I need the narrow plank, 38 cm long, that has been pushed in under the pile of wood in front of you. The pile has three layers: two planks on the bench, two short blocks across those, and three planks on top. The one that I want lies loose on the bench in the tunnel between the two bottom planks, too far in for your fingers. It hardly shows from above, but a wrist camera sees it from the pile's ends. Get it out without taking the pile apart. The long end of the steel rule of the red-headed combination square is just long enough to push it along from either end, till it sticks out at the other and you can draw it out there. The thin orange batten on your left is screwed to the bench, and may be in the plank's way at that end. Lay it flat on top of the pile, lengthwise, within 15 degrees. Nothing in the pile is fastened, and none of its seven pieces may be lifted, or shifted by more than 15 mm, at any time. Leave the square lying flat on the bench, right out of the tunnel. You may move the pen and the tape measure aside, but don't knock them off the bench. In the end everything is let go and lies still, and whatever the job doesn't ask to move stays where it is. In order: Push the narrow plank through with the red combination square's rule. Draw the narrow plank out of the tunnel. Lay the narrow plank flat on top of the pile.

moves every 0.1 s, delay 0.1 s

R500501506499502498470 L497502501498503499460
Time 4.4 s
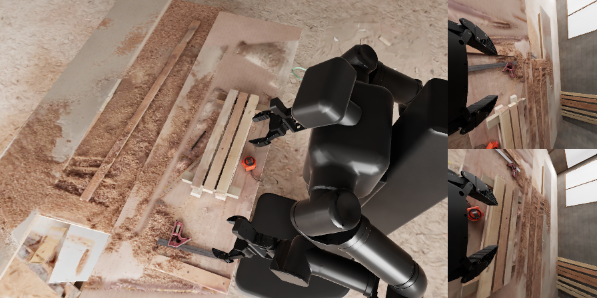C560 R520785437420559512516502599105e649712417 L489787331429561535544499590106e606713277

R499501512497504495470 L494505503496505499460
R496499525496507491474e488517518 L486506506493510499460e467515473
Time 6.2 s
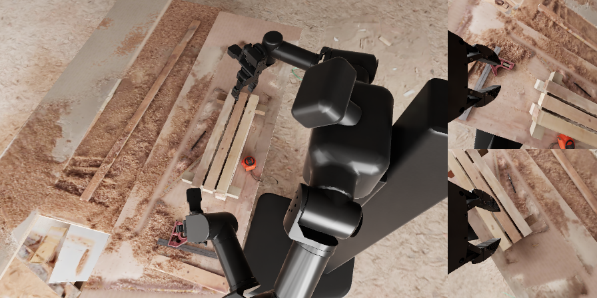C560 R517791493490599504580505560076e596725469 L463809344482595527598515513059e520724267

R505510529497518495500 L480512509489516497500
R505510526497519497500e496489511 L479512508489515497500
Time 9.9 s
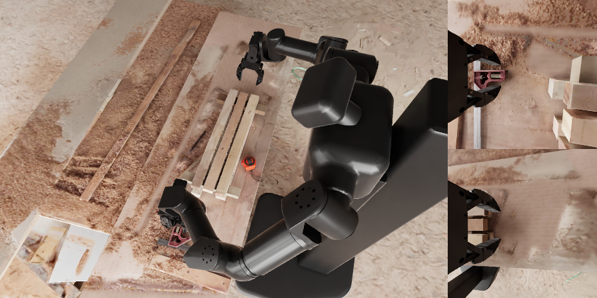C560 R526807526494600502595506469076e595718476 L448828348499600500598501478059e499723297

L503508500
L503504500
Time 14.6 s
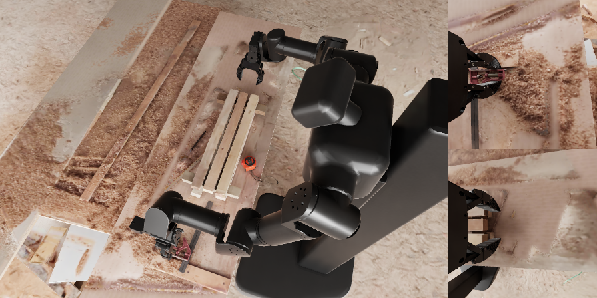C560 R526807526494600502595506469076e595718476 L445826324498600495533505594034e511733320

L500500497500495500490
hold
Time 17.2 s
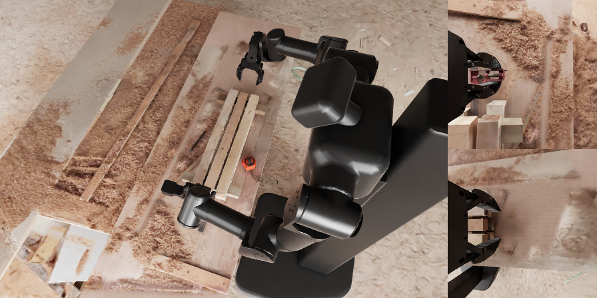C560 R526807526494600502595506469076e595718476 L459825364478598504527502596034e530743318

L503500512
L503500510
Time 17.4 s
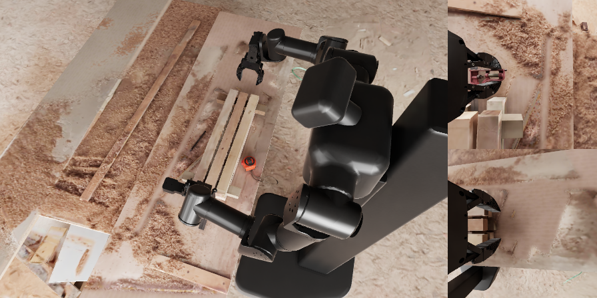C560 R526807526494600502595506469076e595718476 L460825366478598504527502596034e530743318

L503499509e494499493
L502499509e493499491
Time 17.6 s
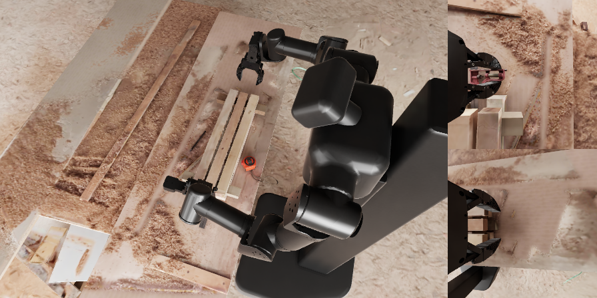C560 R526807526494600502595506469076e595718476 L461825368478598504527502596034e529742318

L501500507
L502500507
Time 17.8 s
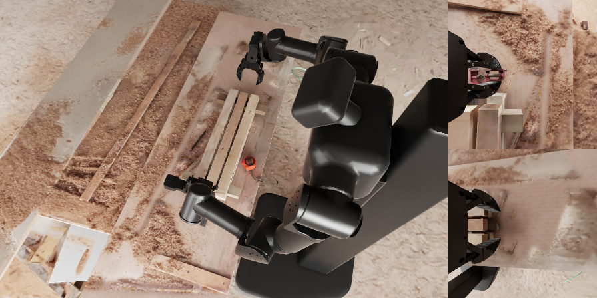C560 R526807526494600502595506469076e595718476 L461825369478598504527502596034e528742317

L502499506
L501499504e497499495
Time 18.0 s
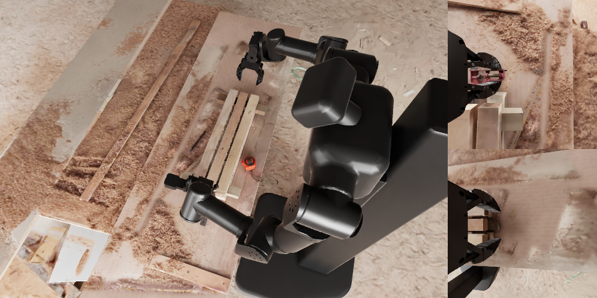C560 R526807526494600502595506469076e595718476 L461825370478598504527502596034e528742317

L501499503e496499495
L500500501
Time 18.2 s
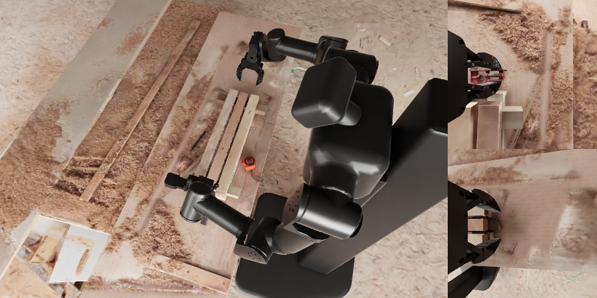C560 R526807526494600502595506469076e595718476 L462825371478598504527502596034e527742316

hold
hold
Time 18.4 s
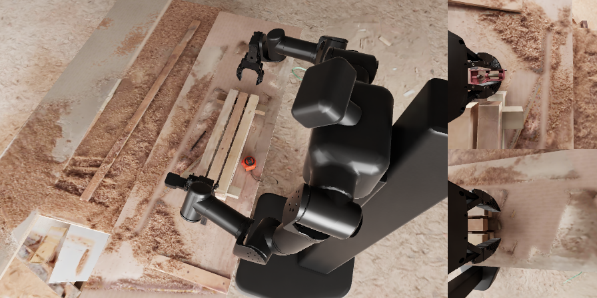C560 R526807526494600502595506469076e595718476 L462825371478597504527502596034e527742316

hold
R498507497 L497500493
R497513494499500500500 L495500485
R494521489498500500500 L491500473
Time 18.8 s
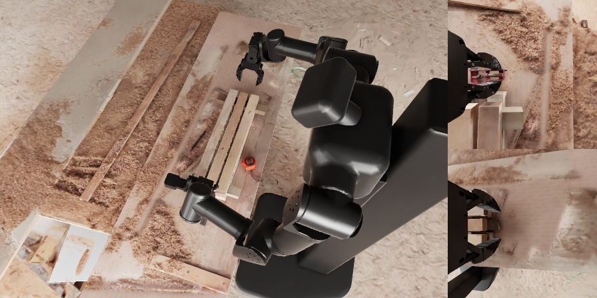C560 R526808525494600502595506469076e594719476 L461825370478597505528501596034e527742315

R492525488497500501500 L489500467e490496468
R492524486497500501500 L489501466e489495466
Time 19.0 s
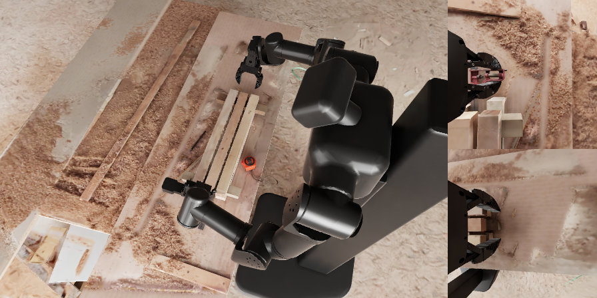C560 R525813523494600500595506469076e592720475 L459825364479598506528501596034e525741310

R495521490 L488500465
R495519491 L489499468
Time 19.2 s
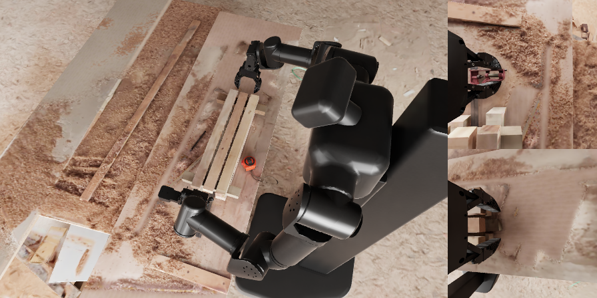C560 R524818521493600499595506469076e590721473 L457825357478598505527501596034e523740304

R495518492 L489500466
R496516493 L489499465
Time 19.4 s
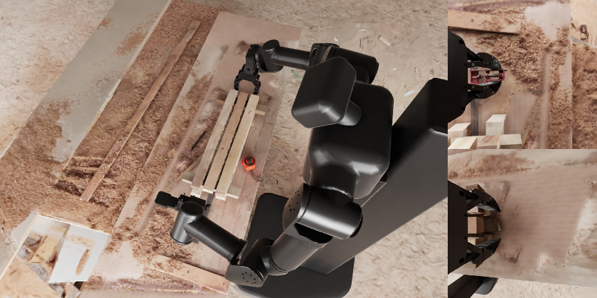C560 R523822519493600499595506469076e588723473 L454825351478597505528501596034e522739299

R497514495499500500500 L489497465499500500490
R498513496 L488497466
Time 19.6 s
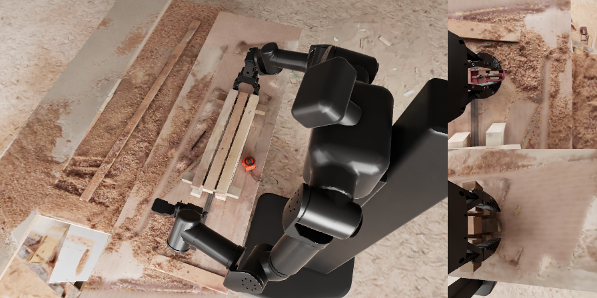C560 R522825518493600498595506469076e586723472 L452825344478597505528502596034e521738295

R498511497 L489496470498500501490
R498508497 L490495474
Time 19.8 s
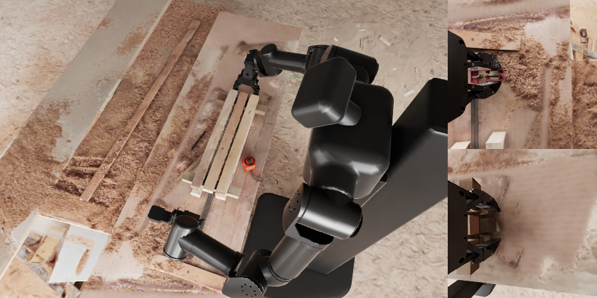C560 R522827518494600498595505469076e585724471 L450824337478597504528503596034e520737291

R498506498 L491496479e494491484
R498505498 L493497482e494492486
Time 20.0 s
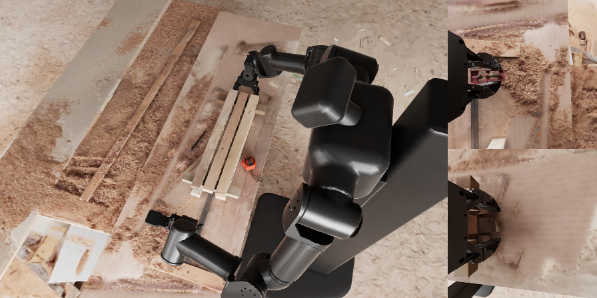C560 R522829518494600498595505469076e584724471 L448823332478597503528503596034e519735288

R498504498 L494498486498500500490
R498503498 L497498491
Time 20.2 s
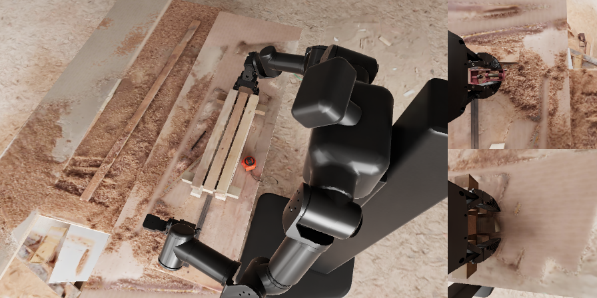C560 R522830517494600498595505469076e583724471 L447823329477597502528504596034e518734286

R498502499 L497498493
R499501499 L497499492
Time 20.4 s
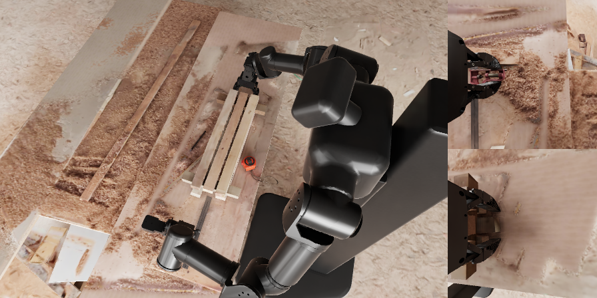C560 R522830517494600498595505469076e582724471 L446822327478597502528505596034e518733285

L497498492
L497499491
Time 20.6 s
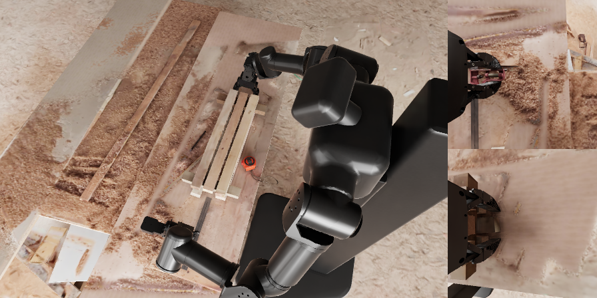C560 R522830517494600498595505469076e582724471 L446822326478597502528505596034e517733284

L497498492499500501490
L497498494
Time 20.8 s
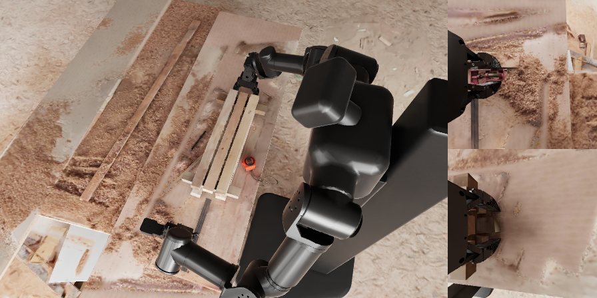C560 R522830517494600498595505469076e582724471 L445822325478597502528505596034e517733284

L499500497e498496494
L500501497e498496494
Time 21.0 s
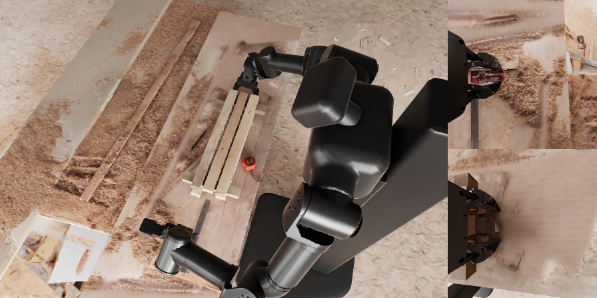C560 R522830517494600498595505469076e582724471 L445822324477597501528505596034e517732283

L500500497
hold
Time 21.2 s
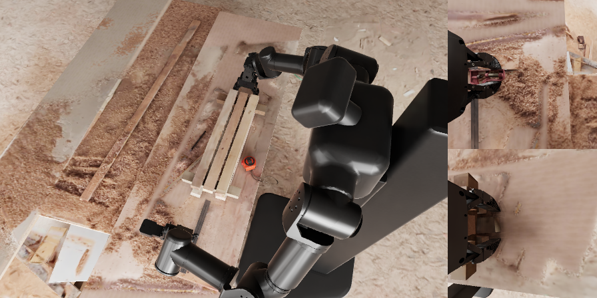C560 R522830517494600498595505469076e582724471 L445822324477597501528506596034e517732282

hold
hold
R499500500500500500460 L500500501500502500490
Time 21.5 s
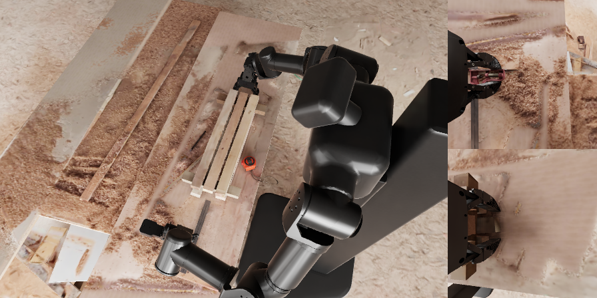C560 R522830517494600498595505469076e582724471 L445822323477597501528506596034e517731282

R499500500500500500460 L500500503499506499490
R500499500500500500460 L501501507498512498490
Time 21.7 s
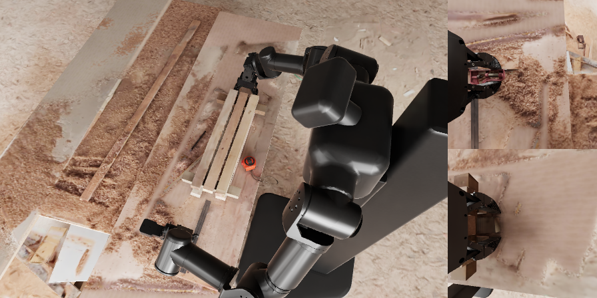C560 R522830517493600498595506469058e582724471 L445822324477597501530506595034e516731282

R501499500500500500460 L501501510498516498490
R501498500500500500460 L502501510497518498490
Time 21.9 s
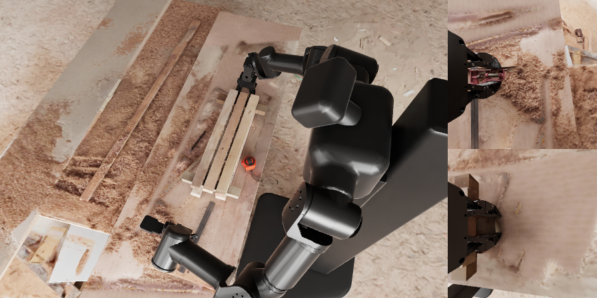C560 R521830517493600498595506469043e582724471 L445822326479598503539506592034e513729282

R501496501500500500460 L502502509497519498490
R502496507501500500460 L501502510497519498490
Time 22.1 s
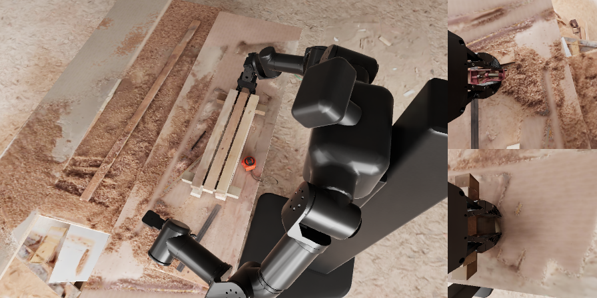C560 R522830517494600498595505469043e583724471 L446822328481598504551507586034e510727282

R504497512502501500490 L501501509497519498490
R508497525507501498490 L502501510497518498490
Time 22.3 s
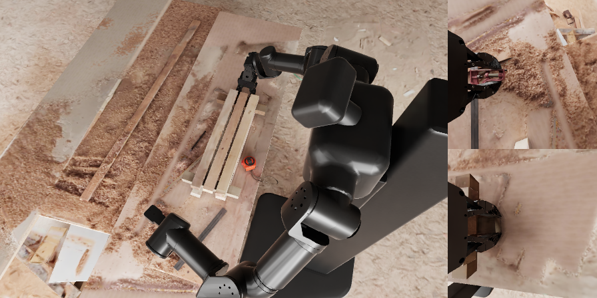C560 R522829518493600498595506469043e583724471 L446823330483598505563507578034e506725283

R511497534511501496490 L501501508497517499490
R508497525508501497490 L501501506498511499490e487488502
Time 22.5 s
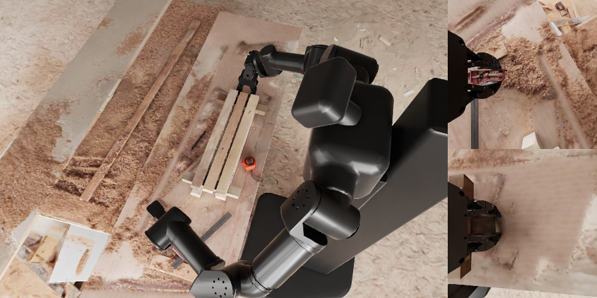C560 R524829523495600504595506469043e583723472 L446823333485599505572507569034e503722284

R508497524509501497490 L501501504498511499490e487488503
R511497532513501496490 L500501505498514499490
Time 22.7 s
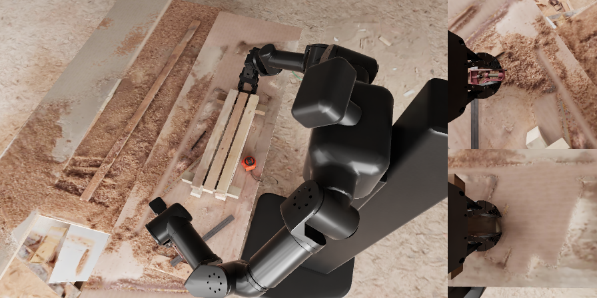C560 R526829528498599510595505469043e582723472 L447823334486599506578507563034e500720284

R509497527511500497490 L500501505498511499490
R510498526511500496490 L501501506498512499490
